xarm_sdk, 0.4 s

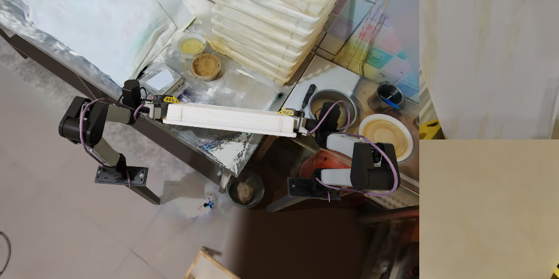R 230 -229 147, 18 97 -13, 83 -8 55, 57. L 246 185 152, -4 -100 -6, -81 7 -58, 59. Camera -223 24 1003, 38 2 -92, 7 -100 1
right.set_servo_cartesian([230.1, -229.0, 147.4, 103.8, -55.8, 158.0])
right.set_gripper_position(510)
left.set_servo_cartesian([246.2, 184.9, 152.2, -96.4, -54.4, -177.4])
left.set_gripper_position(530)

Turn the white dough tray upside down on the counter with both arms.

right.set_servo_cartesian([226.5, -228.4, 121.2, 92.8, -29.0, 170.2])
right.set_gripper_position(459)
left.set_servo_cartesian([253.3, 182.3, 128.0, -94.5, -28.8, -178.2])
left.set_gripper_position(475)
